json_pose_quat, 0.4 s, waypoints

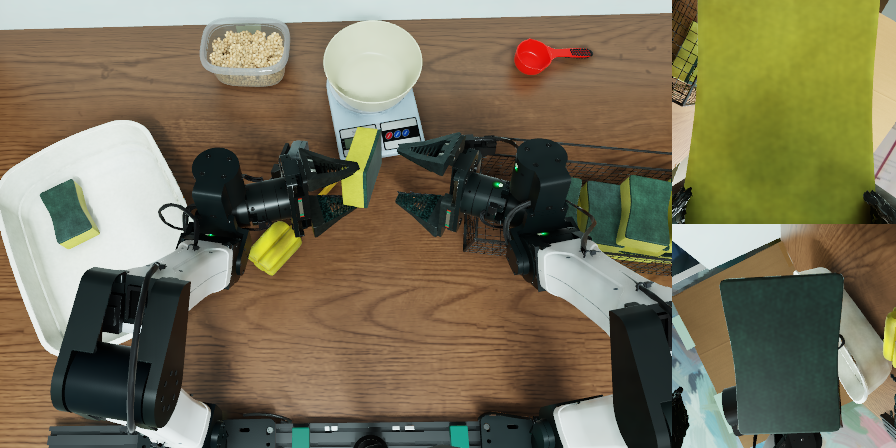R 353 -47 190, 40 90 -19, -39 -2 -92, 90. L 337 32 195, 22 -97 -8, 41 2 91, 56. Camera 17 26 915, 34 3 -94, -1 -100 -4
{"right": {"position": [0.353, -0.047, 0.190], "rotation": [0.636, -0.714, 0.291, -0.023], "gripper": 0.090}, "left": {"position": [0.337, 0.032, 0.195], "rotation": [0.676, 0.697, 0.231, -0.066], "gripper": 0.056}}

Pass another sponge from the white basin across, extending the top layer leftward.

{"right": {"position": [0.380, -0.003, 0.178], "rotation": [0.636, -0.712, 0.296, -0.029]}, "left": {"position": [0.338, 0.033, 0.197], "rotation": [0.677, 0.697, 0.229, -0.062], "gripper": 0.052}}
